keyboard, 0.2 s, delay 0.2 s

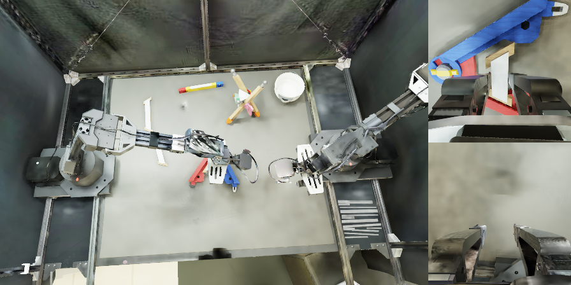R 265 896 204, -17 99 -3, -14 0 99, 33. L -7 982 258, -2 100 0, -5 0 -100, 19. Camera 1022, -1 94 34, 100 1 0

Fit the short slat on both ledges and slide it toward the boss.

L> f4 w4 k1 x19
